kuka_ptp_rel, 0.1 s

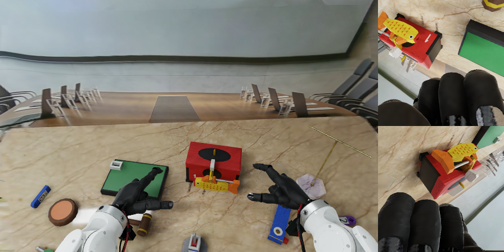R joints -113 -63 90 -113 -29 1 12, 405 -175 154, 26 92 -30, -93 32 18, 97, tips -42 -88 195, -33 -212 194, -3 -130 114, 11 -124 105, 25 -126 96. L joints 104 -63 -74 -110 38 6 -8, 413 97 133, 10 -86 -51, 97 20 -15, 103, tips -77 87 198, -62 220 187, -25 138 99, -4 131 97, 12 130 94. Camera 33 23 810, 70 -2 -71, -5 -100 -2

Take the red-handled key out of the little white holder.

R: PTP_REL {A1 2.21, A2 0.83, A3 -2.45, A4 -0.45, A5 -1.98, A6 -1.82, A7 0.70}
R: GRIP(56.6)
R: SET_thumb({thumb_x 20.4, thumb_y -15.1, thumb_z 2.5})
R: SET_index({index_x 21.0, index_y 18.1, index_z 3.4})
